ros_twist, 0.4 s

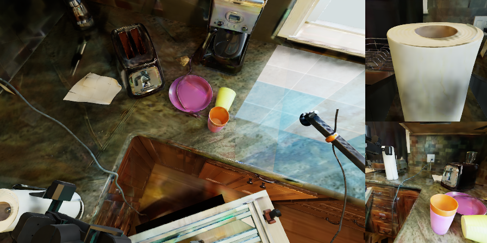R 241 372 234, 53 83 -18, 84 -54 0, 76. Camera 149 2 758, 38 -11 -92, -29 -96 0

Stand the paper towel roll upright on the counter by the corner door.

twist: {linear: {x: 0.001, y: -0.001, z: 0.028}, angular: {x: 0.00, y: 0.00, z: 0.00}}
gripper: {position: 0.066}
